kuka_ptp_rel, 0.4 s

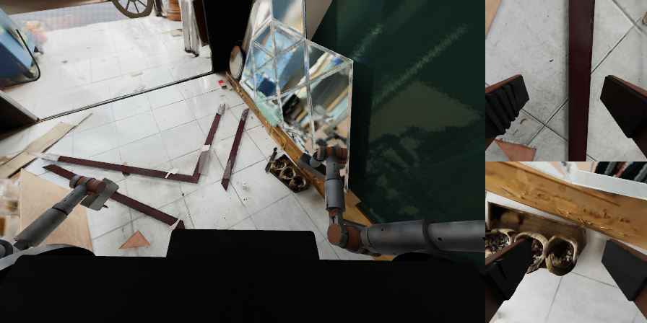R joints -80 102 116 -87 -22 75 30, 617 -371 158, 23 -20 -95, -66 -75 0, 72. L joints -73 -65 84 -87 -13 69 -79, 458 723 101, 9 23 -97, 93 -36 0, 72. Torso joints 28. Base. Camera 157 1 972, 54 1 -84, 1 -100 0

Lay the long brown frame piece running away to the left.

L: PTP_REL {A1 -7.71, A2 4.42, A3 1.15, A4 11.08, A5 -1.45, A6 -3.79, A7 3.28}
SET_base({forward 0.1, left 0.0, turn_left -0.04})
